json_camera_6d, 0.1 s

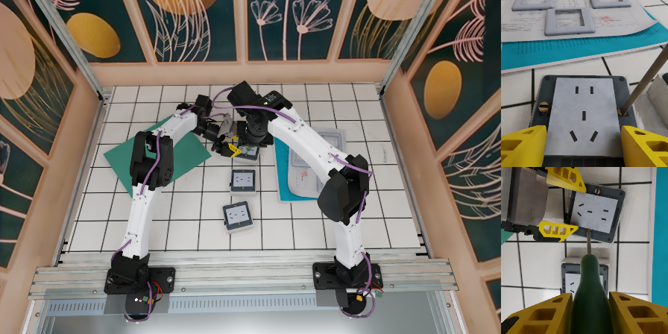R 2 -76 898, -13 21 97, 99 3 13, 24. L -38 -77 1056, 88 38 28, -22 85 -48, 50. Camera 933, 0 -49 -87
{"right": {"position": [0.002, -0.076, 0.898], "rotation": [0.005, -0.978, 0.211, 0.991, 0.032, 0.129], "gripper": 0.024}, "left": {"position": [-0.038, -0.077, 1.056], "rotation": [0.420, -0.364, -0.831, -0.219, 0.848, -0.482], "gripper": 0.050}}

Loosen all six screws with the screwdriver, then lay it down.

{"right": {"position": [0.015, -0.070, 0.911], "rotation": [-0.243, -0.938, 0.247, 0.963, -0.203, 0.177], "gripper": 0.000}, "left": {"position": [-0.045, -0.061, 1.075], "rotation": [0.505, -0.375, -0.777, -0.205, 0.822, -0.531], "gripper": 0.045}}
